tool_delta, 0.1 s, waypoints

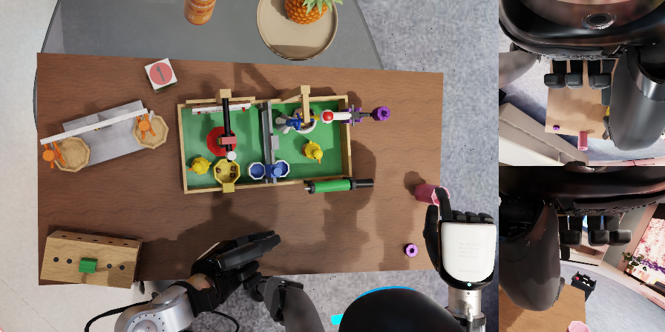R 481 715 -100, 25 70 67, 19 64 -74, 34, tips -30 -72 205, -29 -123 216, -11 -72 124, 12 -75 124, 33 -86 130. L 179 735 -158, 90 2 43, -2 100 -1, 20, tips 3 84 198, 4 122 206, 10 76 122, 32 80 120, 54 87 122. Camera 1016, 18 98 -5, 98 -18 0

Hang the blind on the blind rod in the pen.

R509501499500501501507t500500500i500502500m500500500r500500500 L496499492498500499508t500501500i500499500m500500500
